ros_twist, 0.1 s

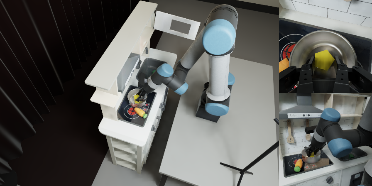R 442 162 49, 48 14 -87, 27 -96 0, 36. Camera 180 884 1077, 20 -58 -79, -94 -34 1

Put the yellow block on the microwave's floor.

twist: {linear: {x: -0.003, y: 0.000, z: 0.032}, angular: {x: 0.00, y: 0.00, z: 0.00}}
gripper: {position: 0.000}
